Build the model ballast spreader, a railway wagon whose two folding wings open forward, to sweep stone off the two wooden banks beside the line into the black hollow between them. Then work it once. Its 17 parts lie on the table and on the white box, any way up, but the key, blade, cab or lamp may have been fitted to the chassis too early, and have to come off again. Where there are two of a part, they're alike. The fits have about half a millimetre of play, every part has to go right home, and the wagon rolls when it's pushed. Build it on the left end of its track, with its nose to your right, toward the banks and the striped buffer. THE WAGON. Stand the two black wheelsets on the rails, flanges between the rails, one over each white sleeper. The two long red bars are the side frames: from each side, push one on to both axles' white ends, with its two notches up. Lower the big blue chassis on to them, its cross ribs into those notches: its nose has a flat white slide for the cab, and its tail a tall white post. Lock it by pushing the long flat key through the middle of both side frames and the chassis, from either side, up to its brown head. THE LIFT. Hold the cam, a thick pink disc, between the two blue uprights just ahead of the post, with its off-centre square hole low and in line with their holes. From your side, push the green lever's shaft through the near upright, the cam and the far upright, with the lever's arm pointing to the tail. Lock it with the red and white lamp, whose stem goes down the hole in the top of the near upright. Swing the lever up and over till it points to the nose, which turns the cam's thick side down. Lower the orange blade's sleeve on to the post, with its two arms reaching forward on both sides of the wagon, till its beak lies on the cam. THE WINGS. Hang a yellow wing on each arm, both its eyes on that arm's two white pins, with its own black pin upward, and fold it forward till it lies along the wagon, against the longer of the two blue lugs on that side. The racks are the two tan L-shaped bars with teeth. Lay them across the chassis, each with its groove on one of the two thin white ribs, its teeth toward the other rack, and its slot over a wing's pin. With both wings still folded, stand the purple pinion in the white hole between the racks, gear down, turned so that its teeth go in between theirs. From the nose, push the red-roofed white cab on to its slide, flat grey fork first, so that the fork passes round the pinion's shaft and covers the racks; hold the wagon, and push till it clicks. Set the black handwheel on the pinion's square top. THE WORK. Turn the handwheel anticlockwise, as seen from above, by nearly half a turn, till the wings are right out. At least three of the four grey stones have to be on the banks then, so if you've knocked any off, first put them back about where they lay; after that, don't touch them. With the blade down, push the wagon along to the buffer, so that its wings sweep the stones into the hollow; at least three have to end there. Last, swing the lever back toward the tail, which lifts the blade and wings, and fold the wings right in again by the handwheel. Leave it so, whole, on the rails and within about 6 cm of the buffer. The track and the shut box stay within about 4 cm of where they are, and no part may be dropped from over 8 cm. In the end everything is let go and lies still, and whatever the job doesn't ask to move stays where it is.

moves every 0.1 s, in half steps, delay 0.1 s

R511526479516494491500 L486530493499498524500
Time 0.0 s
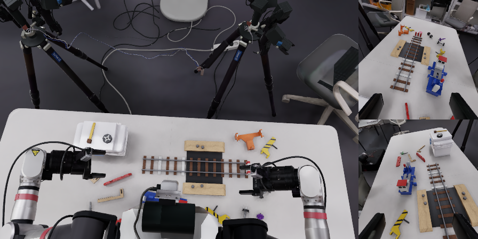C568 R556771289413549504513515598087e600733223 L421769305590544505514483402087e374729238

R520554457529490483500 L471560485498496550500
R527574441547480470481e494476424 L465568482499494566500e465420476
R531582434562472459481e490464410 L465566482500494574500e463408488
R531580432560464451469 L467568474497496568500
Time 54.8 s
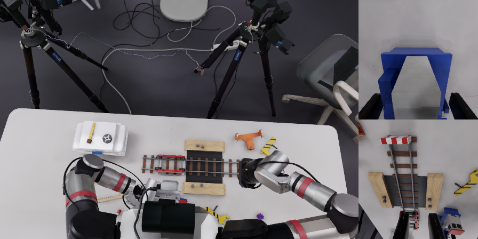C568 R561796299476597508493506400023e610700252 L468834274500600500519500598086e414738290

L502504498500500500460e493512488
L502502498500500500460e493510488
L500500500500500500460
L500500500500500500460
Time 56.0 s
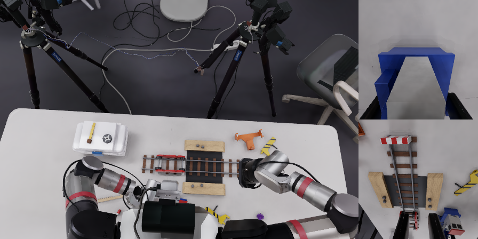C568 R561796299476597508493506400023e610700252 L468833274499600500519500598076e413739289

L504454502
L507438522
L508424544500496498490
L510434584502492498490
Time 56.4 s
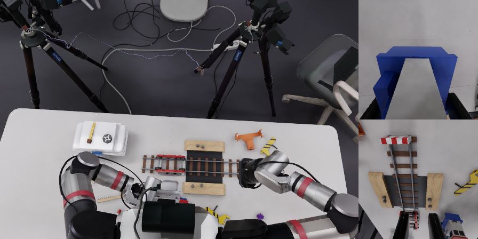C568 R561796299476597508493506400023e610700252 L467823276499600499518501598076e411734292

L511450610502492498490
L512474630504488498490
L513490634504488500490
L511488632502488500490
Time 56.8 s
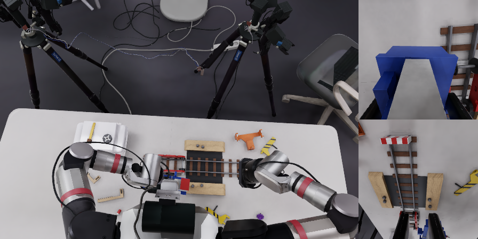C568 R561796299476597508493506400023e610700252 L469815298499600499512501599076e411724298

L514478629502488498490
L512512589502492498490
L508550546502494498490
L504540508
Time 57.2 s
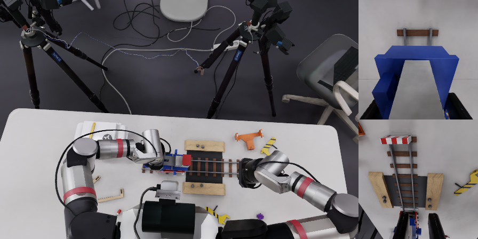C568 R561796299476597508493506400023e610700252 L470817320500600500505500600076e416722301

L502510502
hold
L502498502
L502498502
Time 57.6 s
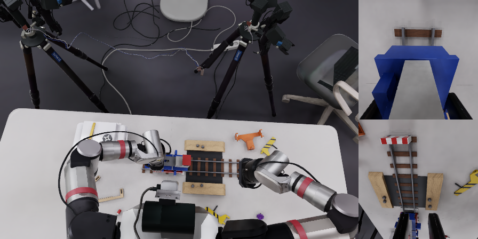C568 R561796299476597508493506400023e610700252 L470820320500600500504500600076e418725300

L502498502
L502498502
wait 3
L496498500500502492490
L492498498499502482490
L484500499499498480490
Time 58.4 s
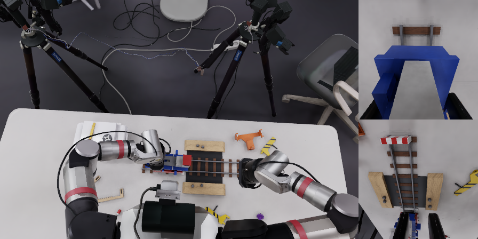C568 R561796299476597508493506400023e610700252 L471820320504600500506500600076e416724299

L484500497499498482490
L492500496500498490490
L498502496
hold
